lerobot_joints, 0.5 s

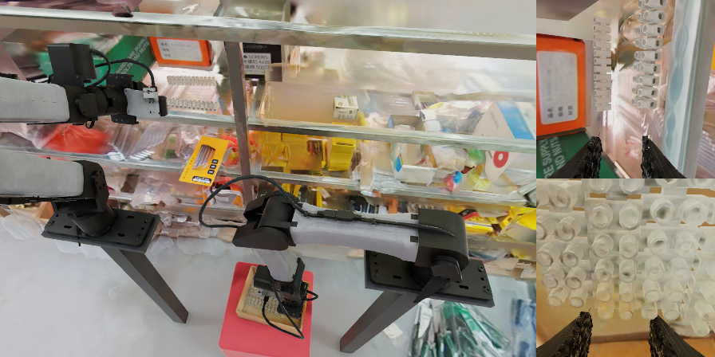R joints 82 195 83 17 -1 2, 30 -100 269, -3 -10 -99, 98 -18 -1, 38. L joints 13 56 15 8 24 94, 295 304 806, 83 -24 -50, -52 -5 -85, 27. Camera -243 -64 1243, 61 10 -78, 16 -99 0
{"right_j1.pos": 81.8, "right_j2.pos": 195.0, "right_j3.pos": 82.5, "right_j4.pos": 17.2, "right_j5.pos": -1.5, "right_j6.pos": 2.3, "right_grip.pos": 40, "left_j1.pos": 13.0, "left_j2.pos": 55.5, "left_j3.pos": 14.8, "left_j4.pos": 7.8, "left_j5.pos": 23.8, "left_j6.pos": 94.2, "left_grip.pos": 29}

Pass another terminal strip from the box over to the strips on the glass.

{"right_j1.pos": 81.9, "right_j2.pos": 194.0, "right_j3.pos": 82.0, "right_j4.pos": 20.8, "right_j5.pos": -0.8, "right_j6.pos": 2.6, "right_grip.pos": 40, "left_j1.pos": 15.4, "left_j2.pos": 45.3, "left_j3.pos": 14.1, "left_j4.pos": -5.8, "left_j5.pos": 27.9, "left_j6.pos": 97.8, "left_grip.pos": 28}
